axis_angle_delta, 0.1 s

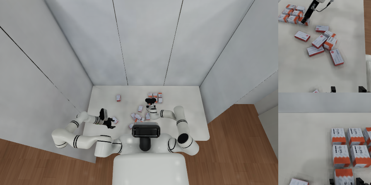R 460 -75 41, 57 1 -82, 1 -100 0, 48. L 241 267 159, 11 -54 -84, -98 -21 0, 50. Camera -159 16 1396, 50 2 -87, -1 -100 -2

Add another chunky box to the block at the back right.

right position: -0.7 -0.6 1.9; rotation: -0.19 0.54 0.82 5.4; gripper: 5.0
left position: 0.0 0.0 0.0; rotation: 0.93 -0.36 0.10 0.1; gripper: 5.0
